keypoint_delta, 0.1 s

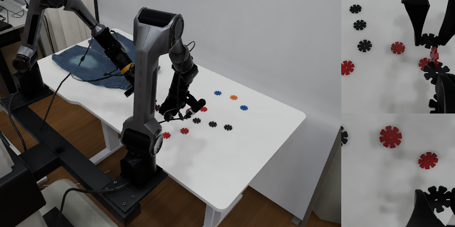R 0 697 795, -21 97 13, -61 -2 -79, 31. L -67 672 847, 59 66 -46, -61 -2 -80, 2. Camera 794, 0 66 76, 100 0 0

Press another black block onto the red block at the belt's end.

R497501503482499476519500525 L500500500503500504497499496
